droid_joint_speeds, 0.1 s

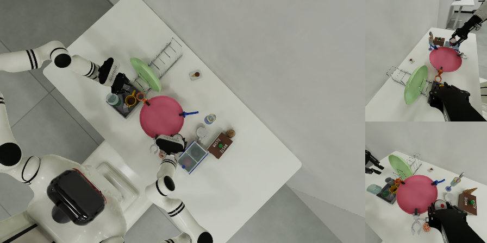R joints 44 88 49 115 37 -78 -130, 370 -92 167, 45 22 -87, 48 -88 3, 48. L joints -46 -52 -30 -84 51 -39 65, 386 205 192, 23 -49 -84, -92 -38 -3, 22. Camera 368 -105 1354, 6 4 -100, 68 -73 1

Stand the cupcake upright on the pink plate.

[0.38, 0.41, -0.02, -0.35, -0.13, -0.30, 0.33, 0.49, 0.00, 0.00, 0.00, 0.00, 0.00, 0.00, 0.00, 0.67]
